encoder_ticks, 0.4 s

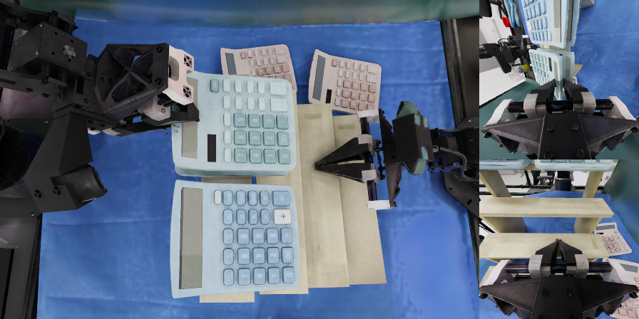R joints 2 -12 68 3 -31 -1, -17 -115 129, -2 92 -40, 100 3 1, 0. L joints 0 -19 13 0 62 89, 1 88 310, 2 -54 -84, -2 84 -54, 17. Camera -142 5 680, 24 4 -97, 1 -100 -4
2072,1909,2823,2079,1700,2032,0,2051,1830,2200,2050,2751,3055,17

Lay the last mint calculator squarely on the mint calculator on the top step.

2077,1913,2827,2079,1706,2033,0,2051,1824,2233,2051,2733,3062,0
